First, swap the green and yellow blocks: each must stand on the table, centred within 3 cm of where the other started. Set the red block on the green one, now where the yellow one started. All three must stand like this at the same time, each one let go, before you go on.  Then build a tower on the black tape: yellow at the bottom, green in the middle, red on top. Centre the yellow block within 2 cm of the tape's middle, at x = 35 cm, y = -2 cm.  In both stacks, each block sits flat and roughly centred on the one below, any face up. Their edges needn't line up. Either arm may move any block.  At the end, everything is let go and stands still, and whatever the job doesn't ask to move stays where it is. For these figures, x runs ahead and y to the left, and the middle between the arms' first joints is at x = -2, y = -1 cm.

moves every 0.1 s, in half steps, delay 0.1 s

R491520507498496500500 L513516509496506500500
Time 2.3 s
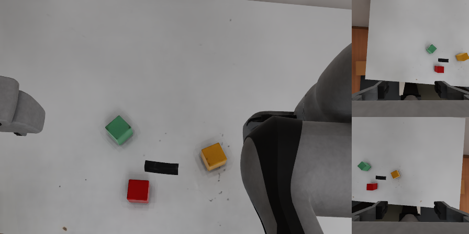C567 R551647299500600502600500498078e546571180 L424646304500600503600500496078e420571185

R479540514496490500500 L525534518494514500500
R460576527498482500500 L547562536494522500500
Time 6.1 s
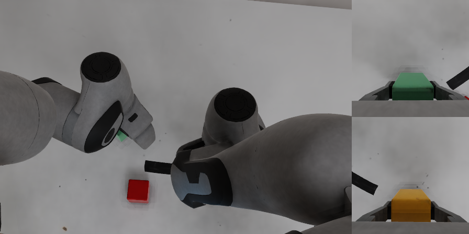C567 R527711314500600500593500536047e542570247 L469712332500600500576500435047e437576261

R607468457500522500490 L608480465500462500490
R613486457500522500490 L610500467500462500490
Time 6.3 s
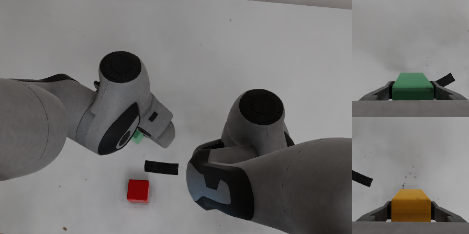C567 R537706311500600500596500528047e545567239 L480707328500600500584500446047e440574257

R611486459500522500490 L610500469500462500490
R609484459500522500490 L610498471498460500490
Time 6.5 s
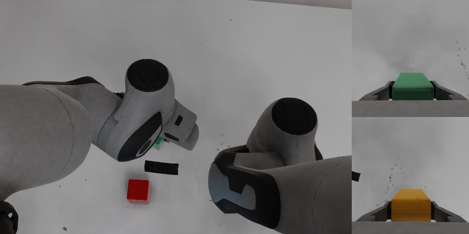C567 R549704306500600500598500519047e547565234 L491708325500600500591500459047e444575257

R613484457500522500490 L610498471498460500490
R609486459500520500490 L604500470500464500490
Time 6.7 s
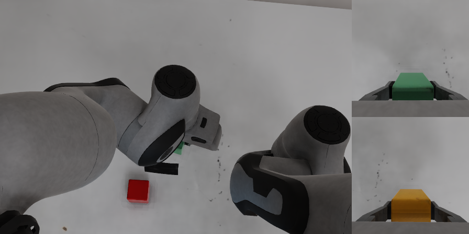C567 R560703302500600500599500511047e550564229 L503707322500600500596499473047e448577257

R601486462500518500490 L596500472500466502490
R574490472500514500490 L573500480500474502490
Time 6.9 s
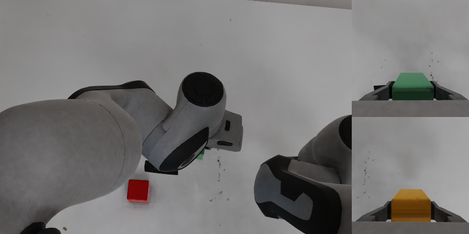C567 R572701298500600501600500503047e552564226 L514707318501600500599499486047e453578256

R555492480500510500490 L553498488500482502490
R523498490 L522500496500490500490
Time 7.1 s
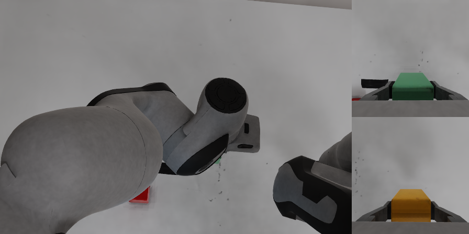C567 R579700295500600501600500498047e553564223 L522707316500600500600500494047e456580256

R508498495
L496500502
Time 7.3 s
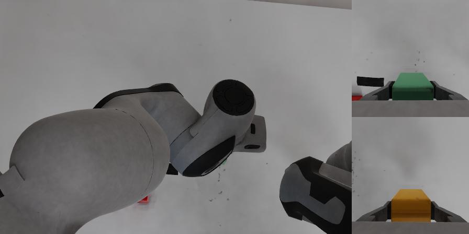C567 R581700294500600501600500496047e553564223 L523707316500600500600500497047e457580256

hold
hold
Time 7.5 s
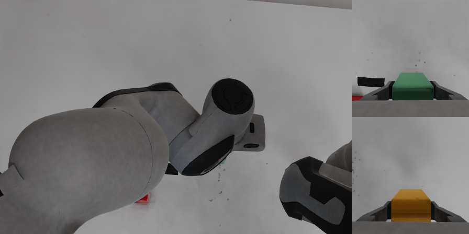C567 R581700294500600501600500496047e553564223 L523707316500600500600500497047e457580256

hold
L500518500
L500534502
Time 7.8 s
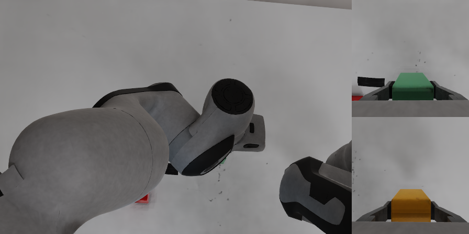C567 R581700294500600501600500497047e553564223 L523707316500600500600500497047e457581256

L500552504
L498554506
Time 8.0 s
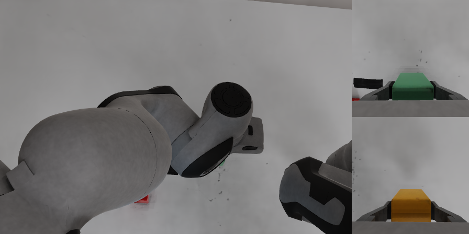C567 R581700294500600501600500497047e553564223 L523712316500600500600500497047e459582258

L498538506
L500524504
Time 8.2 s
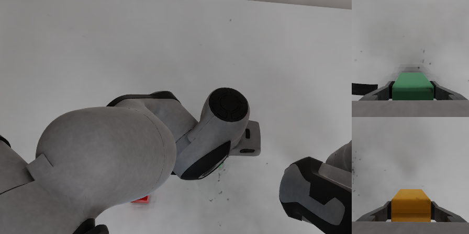C567 R581700294500600501600500497047e553564223 L523717316500600499600500497047e461585260

L500510504
L500508504
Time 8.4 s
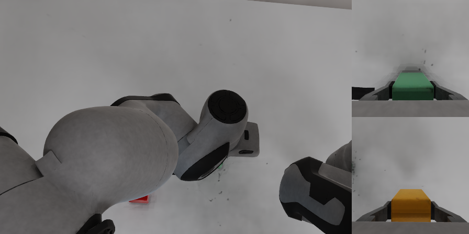C567 R581700294500600501600500497047e553564223 L523719316500600499600500497047e462586261

L500504504500502500531
L500502502500502500531
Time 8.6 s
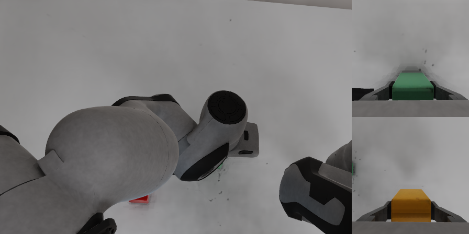C567 R581700294500600501600500497047e553564223 L523720316500600499600500497047e462587261

L500500502500500500531
L500500500500500500511
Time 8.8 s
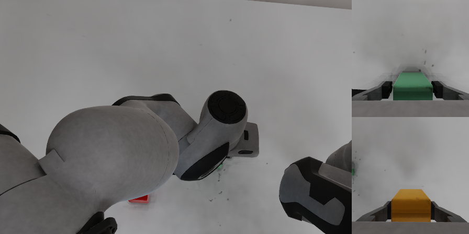C567 R581700294500600500600500497047e553564223 L523720316500600499600500496073e462587261

hold
hold
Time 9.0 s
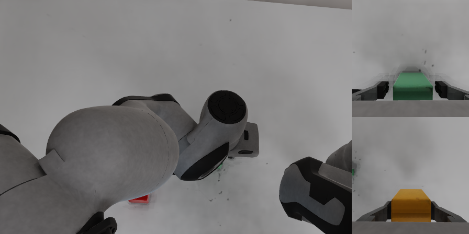C567 R581700294500600501600500497047e553564223 L523720316500600499600500496078e462587261

hold
hold
